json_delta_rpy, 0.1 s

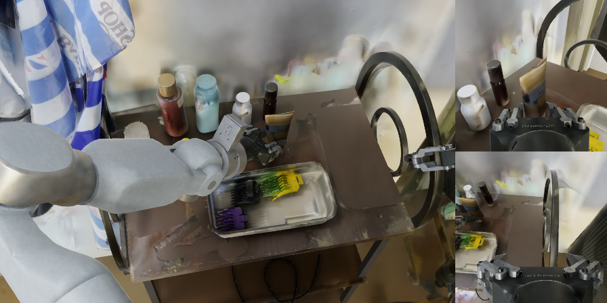R 429 -226 227, 57 8 -82, 13 -99 -1, 102. L 600 6 69, 55 -64 -54, -76 -65 0, 38. Camera -10 184 957, 55 -6 -84, -11 -99 0

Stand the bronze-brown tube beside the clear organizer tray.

{"left": {"position": {"x": 0.5, "y": -0.2, "z": -2.6}, "grip": 0.27}}
